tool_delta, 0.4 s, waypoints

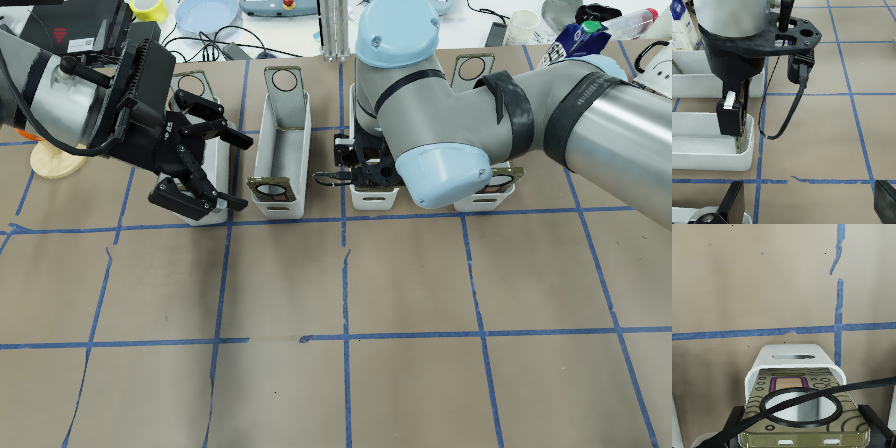R 44 539 347, -1 99 14, -100 -1 2, 78. L -131 391 250, 71 71 1, 3 0 -100, 88. Camera 693, -4 91 42, 100 5 0

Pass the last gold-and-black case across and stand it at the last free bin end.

R501500511501500501510 L500500500500500500500
